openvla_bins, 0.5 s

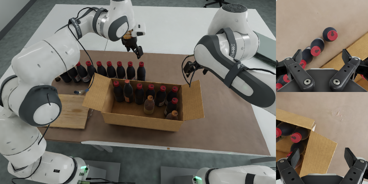R 298 -89 713, 2 48 88, 99 -16 6, 88. L -25 -229 838, 13 40 91, 69 61 -38, 88. Camera 871, -1 -52 -85

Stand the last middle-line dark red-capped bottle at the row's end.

106 150 124 134 108 102 255 81 125 114 122 109 103 255
